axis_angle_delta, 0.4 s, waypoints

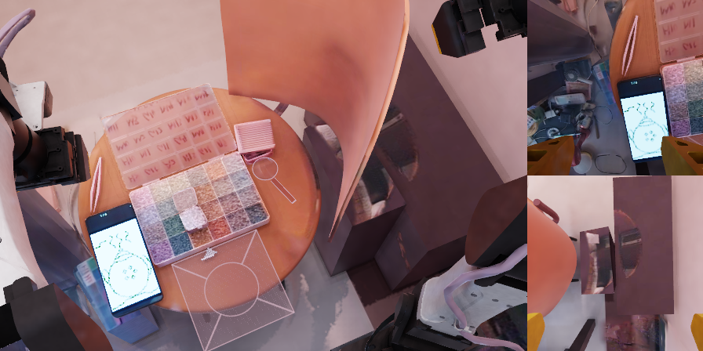R 275 -353 301, 45 1 -89, -3 -100 -3, 94. L 355 191 178, 20 -3 -98, -19 -98 -1, 57. Camera -24 55 785, 41 -17 -90, -39 -92 0

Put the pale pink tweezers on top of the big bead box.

left position: 6.6 -2.7 -13.3; rotation: 0.15 0.75 -0.65 16.0; gripper: 3.6
